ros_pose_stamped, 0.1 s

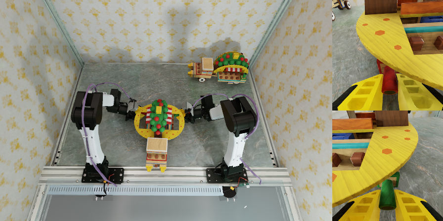R 319 -75 37, 5 94 -33, 100 -6 -1, 17. L 329 128 40, -5 -94 -33, -100 5 0, 16. Camera -165 3 954, 49 -1 -87, 0 -100 1
right_pose: {position: {x: 0.3185, y: -0.0752, z: 0.0371}, orientation: {x: -0.596, y: -0.557, z: -0.417, w: 0.401}}
right_gripper: {position: 0.0169}
left_pose: {position: {x: 0.3294, y: 0.1279, z: 0.0403}, orientation: {x: 0.561, y: -0.591, z: 0.397, w: 0.422}}
left_gripper: {position: 0.0165}

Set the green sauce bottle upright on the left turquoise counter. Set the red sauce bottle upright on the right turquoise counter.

right_pose: {position: {x: 0.3180, y: -0.0788, z: 0.0451}, orientation: {x: -0.596, y: -0.561, z: -0.416, w: 0.396}}
right_gripper: {position: 0.0149}
left_pose: {position: {x: 0.3299, y: 0.1318, z: 0.0473}, orientation: {x: 0.565, y: -0.593, z: 0.393, w: 0.419}}
left_gripper: {position: 0.0151}
